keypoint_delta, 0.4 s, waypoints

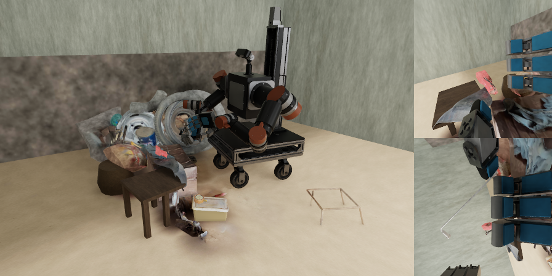R -198 679 1905, -80 -27 -54, -33 -57 76, 0, tips -98 -74 129, -81 -83 112, -50 -88 92, -27 -104 89. L -85 572 1661, -71 26 -66, -71 -29 65, 50, tips -100 62 138, -106 126 140, -78 140 137, -48 150 131. Camera 1035, 0 34 94, 100 0 0

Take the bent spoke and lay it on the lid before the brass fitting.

R484512480551467464554454465t499500500i500499501m500500500r500500500 L465489556506491491496490500t500501499i502496499m502497499r502497498
